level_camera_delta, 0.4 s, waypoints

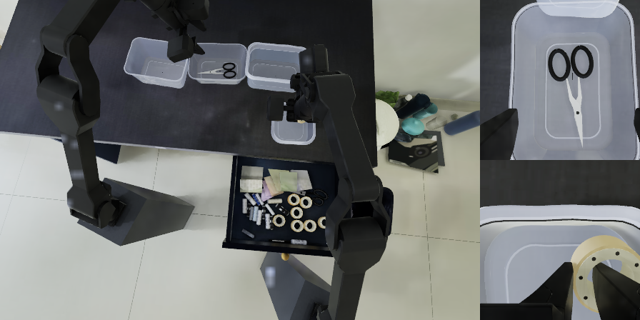R 164 630 272, 2 97 23, 100 0 -6, 9. L -100 531 437, 48 88 3, -3 6 -100, 63. Camera 675, 0 98 22, 100 0 0

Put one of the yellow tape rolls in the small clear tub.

R501519500496500500491 L500500500500500500501
